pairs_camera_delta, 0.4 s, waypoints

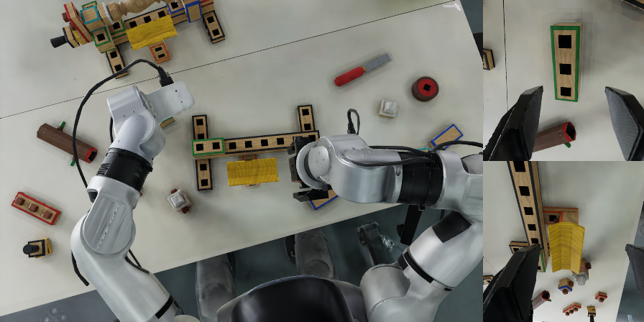R 89 19 673, -21 14 97, 12 99 -11, 64. L -170 -76 755, -8 -1 100, 44 89 4, 49. Camera 834, 0 -17 -99

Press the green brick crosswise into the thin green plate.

R: position x=+0 y=+0 z=+0 rotation rx=+0.0 ry=+0.0 rz=+0.0 grip=-1 | L: position x=-13 y=-2 z=+26 rotation rx=+0.8 ry=-1.3 rz=-1.2 grip=+1
